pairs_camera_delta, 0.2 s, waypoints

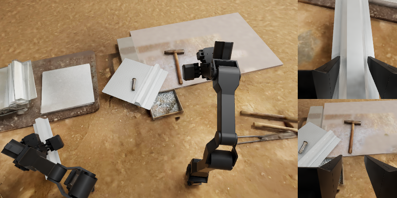R 217 -133 772, -11 -27 96, 99 -14 8, 34. L -500 225 861, -29 -4 95, 88 -41 25, 39. Camera 925, -1 -53 -85

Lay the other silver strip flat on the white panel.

R: position x=+0 y=+0 z=+0 rotation rx=-0.1 ry=+0.2 rz=+0.4 grip=-1 | L: position x=+10 y=-21 z=-4 rotation rx=+0.0 ry=+1.8 rz=+2.8 grip=-39
